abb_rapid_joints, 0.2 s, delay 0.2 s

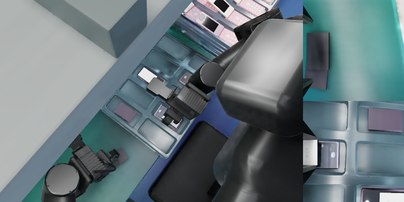R joints -20 -33 70 -121 -109 19 -85, 231 -13 43, 18 10 -98, 6 -99 -9, 41. L joints -44 65 -72 -107 127 53 57, 304 267 46, -1 -4 -100, -18 -98 4, 87. Camera 146 206 944, 18 -24 -95, -80 -60 0
T_ROB_R: MoveAbsJ [-20.5,-33.4,70.5,-121.1,-108.9,18.8,-85.3], vmax, fine, tool0;
T_ROB_R: g_MoveTo 41.2;
T_ROB_L: MoveAbsJ [-43.8,64.6,-71.8,-106.8,126.6,53.1,56.6], vmax, fine, tool0;
T_ROB_L: g_MoveTo 87.3;

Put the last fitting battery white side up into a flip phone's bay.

T_ROB_R: MoveAbsJ [-22.0,-34.0,72.5,-120.5,-109.1,17.6,-84.1], vmax, fine, tool0;
T_ROB_R: g_MoveTo 35.8;
T_ROB_L: g_MoveTo 87.9;
